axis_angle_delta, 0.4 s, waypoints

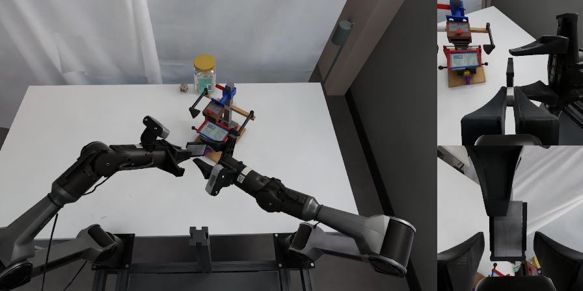R 208 0 314, 61 78 -14, 59 -33 74, 59. L 193 43 328, 37 -70 -60, -72 -63 28, 7. Camera -142 -38 951, 50 -1 -87, -1 -100 1

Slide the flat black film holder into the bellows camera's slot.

right position: -1.8 -2.7 0.4; rotation: 0.55 0.67 -0.50 0.2; gripper: 6.0
left gripper: 0.0
